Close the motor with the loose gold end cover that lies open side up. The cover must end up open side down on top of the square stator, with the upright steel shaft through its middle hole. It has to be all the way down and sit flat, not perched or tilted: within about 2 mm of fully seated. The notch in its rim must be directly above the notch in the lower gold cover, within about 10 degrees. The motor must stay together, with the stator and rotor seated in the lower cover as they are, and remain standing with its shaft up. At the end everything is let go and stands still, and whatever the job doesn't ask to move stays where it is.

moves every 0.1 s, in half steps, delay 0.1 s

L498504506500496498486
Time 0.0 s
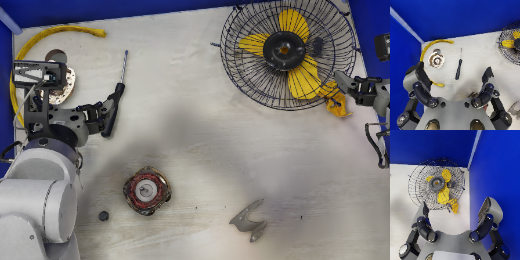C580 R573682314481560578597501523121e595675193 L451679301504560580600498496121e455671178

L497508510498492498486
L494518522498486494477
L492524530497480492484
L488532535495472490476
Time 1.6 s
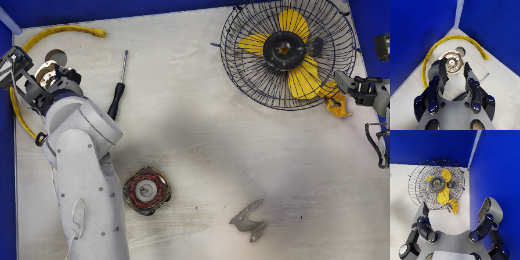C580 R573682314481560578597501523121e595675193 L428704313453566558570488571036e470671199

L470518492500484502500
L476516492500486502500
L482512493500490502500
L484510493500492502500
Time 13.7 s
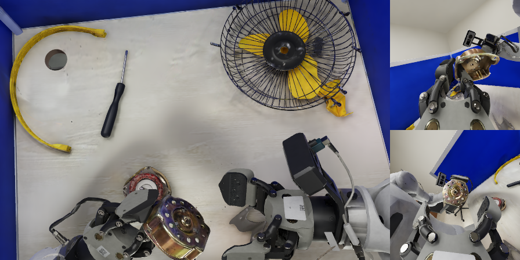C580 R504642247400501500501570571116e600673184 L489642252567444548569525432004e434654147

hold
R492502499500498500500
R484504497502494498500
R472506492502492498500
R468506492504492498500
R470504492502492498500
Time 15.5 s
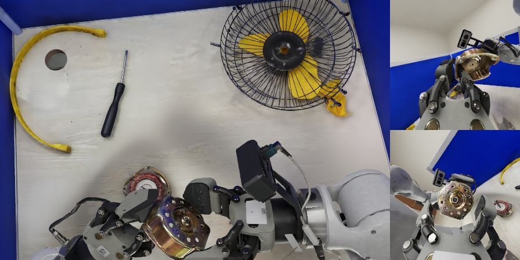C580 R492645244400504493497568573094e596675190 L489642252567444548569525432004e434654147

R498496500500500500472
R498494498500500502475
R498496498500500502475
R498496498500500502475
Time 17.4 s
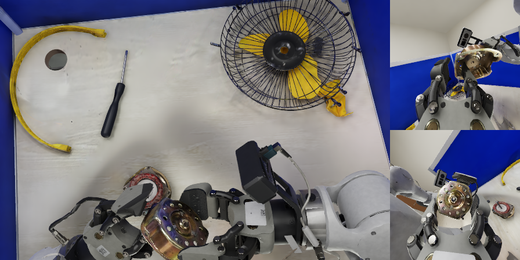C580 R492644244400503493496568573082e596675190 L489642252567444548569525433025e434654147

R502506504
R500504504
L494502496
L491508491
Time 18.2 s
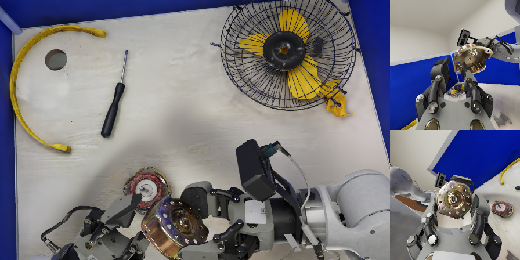C580 R492645245400504494498568573082e596675190 L484645248567443548569526433025e432651145

R501518508507506488490 L488490473
R501526514509508485490 L498470474
R503534516513510481490 L503464480
R505542520516514475490 L505474486
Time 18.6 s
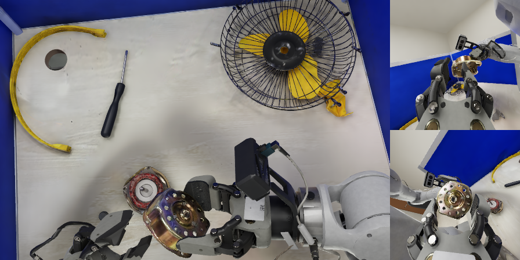C580 R492649248401513500508564577082e597675191 L482642243567444548569526433025e431646141

R505546520516514471490 L503488492
R505548518516512471490 L500496498
R505552516516510471490
R505556514516510469490
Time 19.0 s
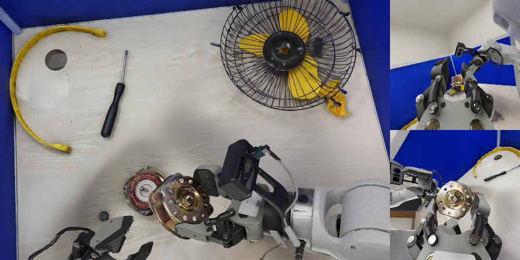C580 R494660253406533513529550581082e599674192 L483640242567444548569526433025e431644139

R507556511516508469490
R507556509518506469490
R510562507518506469490 Le490496503
R508564505516504469490 Le490496503
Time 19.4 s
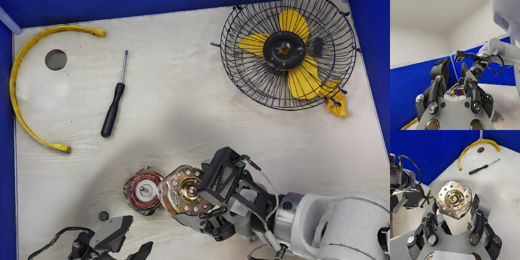C580 R496672257418551526545531584082e600674194 L483640242567444548569526433025e431644139

R504540498507502480490
R504532498507500484490
R508536503511500483490
R506538500509500483490
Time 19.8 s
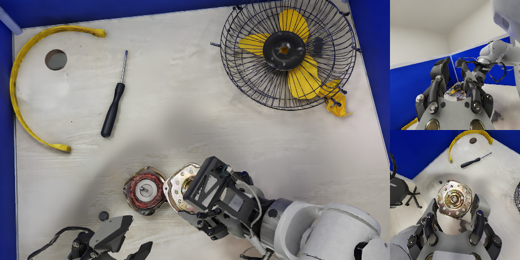C580 R497681258427560532551516585082e601674195 L483640242567444548569525433025e430644139

R502526498505500488490
R502520496503500490490
R504520498505500490490
R502518498505500492490
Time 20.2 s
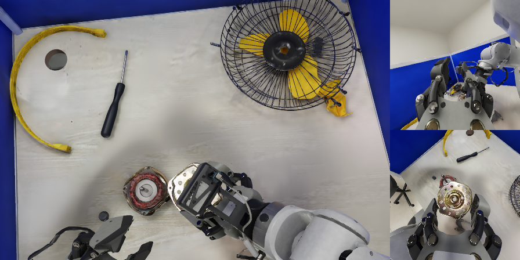C580 R498686258433565535552508585082e602674196 L483640242567444548569525433025e430644140

R502516498502500494490
R502514500502500494490
R502510500
R502510498502500494490
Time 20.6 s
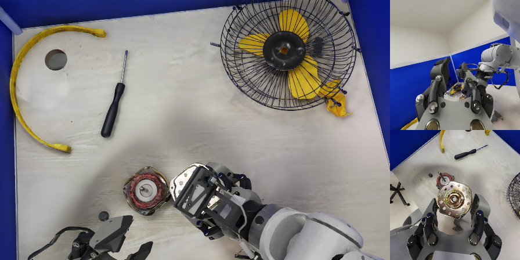C580 R499689259435567537553504585082e602674196 L483640242567444548569525433025e430644140

R504514498504500494490
R502510498
R502506498
R500504498
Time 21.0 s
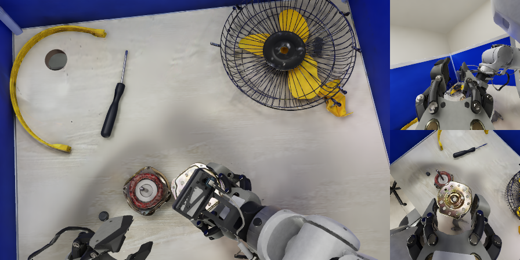C580 R499690259437567539553500585082e602674196 L483640242567444548569525433025e430644140

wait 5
R488500499
R478500498
R452496501500498500490
R432494503
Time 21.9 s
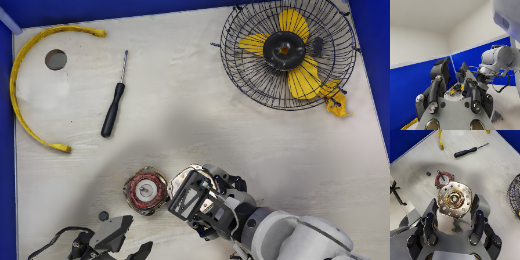C580 R496692258438568538552500585082e599675197 L483640242567444548569525433025e430644140

R423492505
R432492503500498502490
R446494502
R458498503
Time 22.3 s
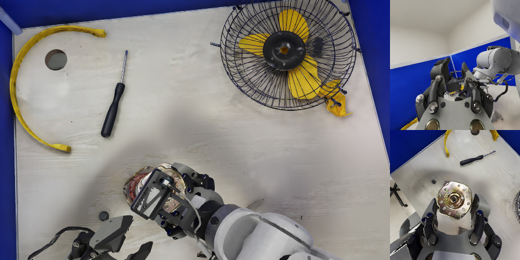C580 R483691259437568538551500586082e588676201 L483640242567444548569525433025e430644140

R464502501500498500490
R470502502
R478498502
R484502501
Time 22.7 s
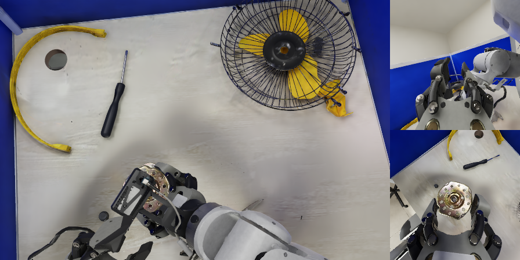C580 R477693259437569537550500586081e583676203 L483640242567444548569525433025e430644140

R488506501
R492508501
R492508501
R494504502
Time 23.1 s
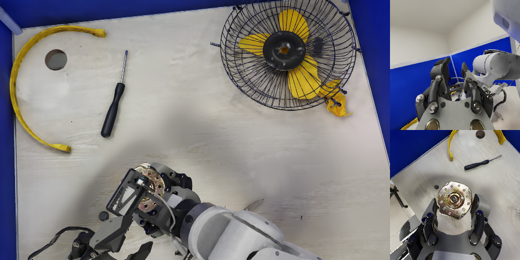C580 R475694259437568537550500586081e582676203 L483640242567444548569525433025e430644140

R494504502
R492504501
R494502500
hold
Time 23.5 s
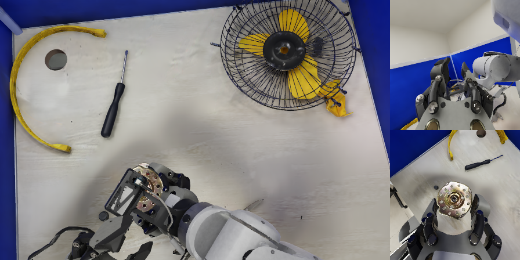C580 R475696259437568537550500586081e581676203 L483640242567444548569525433025e430644140

hold
hold
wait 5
R500502502
R502506502
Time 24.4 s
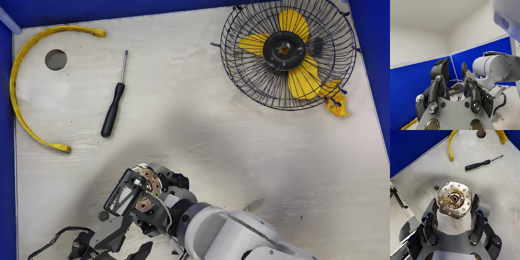C580 R474696259437568537550500586081e581676203 L483640242567444548569525433025e430644140

R502510502
R504516500
R504516500
R504514500
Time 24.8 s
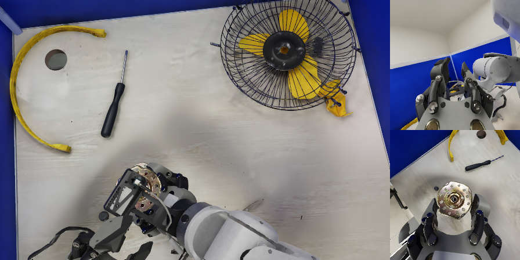C580 R474697259436568537550500586081e581676202 L483640242567444548569525433025e430644140

R504512500
R504510500
R504508500
R504504500
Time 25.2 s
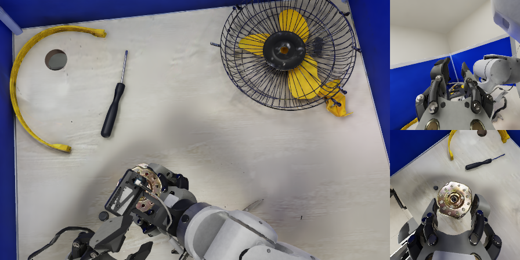C580 R474698259437568537551500586081e582677202 L483640242567444548569525433025e430644140

R504504500
R504504500
hold
hold
hold
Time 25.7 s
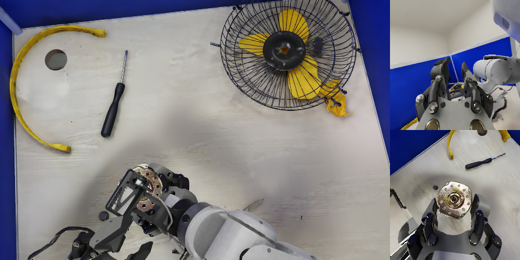C580 R474699259437568537550500586080e582677202 L483640242567444548569525433025e430644140

R500500500500500500479
R500500500500500500479
R500508500500500500479
R500516500
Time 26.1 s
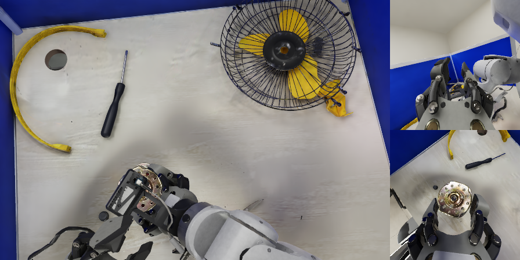C580 R474699259437568537550500586078e582677202 L483640242567444548569525433025e430644140

R500532500
R500540500
R502532500
R502526500
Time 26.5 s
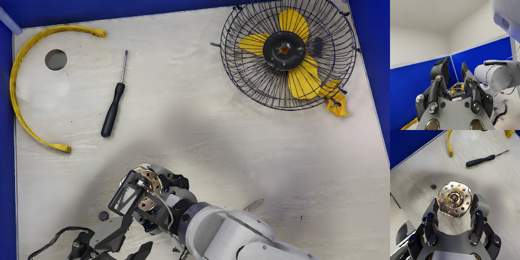C580 R474704259437568537550500586078e583677201 L483640242567444548569525433025e430644140

R500522500
R502524498
R500516500
R500514500
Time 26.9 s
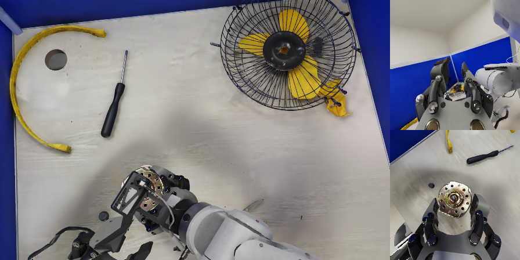C580 R474709259437568537550500586078e584677201 L483640242567444548569525433025e430644140

R500514500
R500514500
R500512500
R500510500
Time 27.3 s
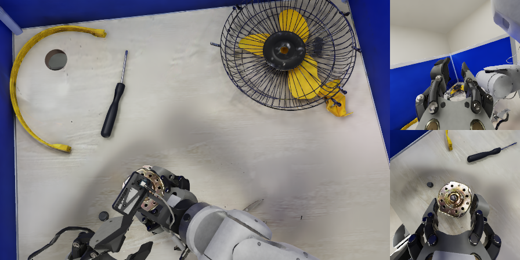C580 R474711259437568537550500586078e584677201 L483640242567444548569525433025e430644140

R500508500
R502508498
R502506498
R502506498
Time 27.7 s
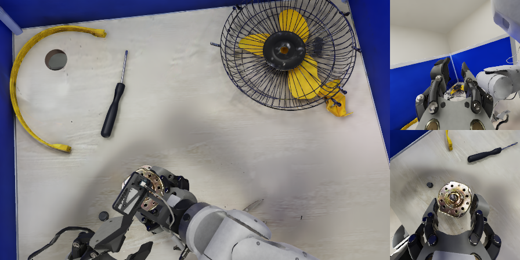C580 R474712259436568537550500586078e584677201 L483640242567444548569525433025e430644140

R502506500
R502506500
R502506500
R502506500
R502504500
R502504500
R502504500
R502504500
R502504500
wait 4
R502504500500500500522
R502504500500500500522
R500500500500500500517
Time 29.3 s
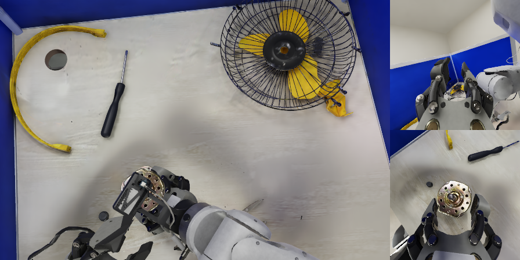C580 R475713259437568537550500586089e584677201 L483640242567444548569525433025e430644140

R496492502
R496492502
R496494502
R498494500
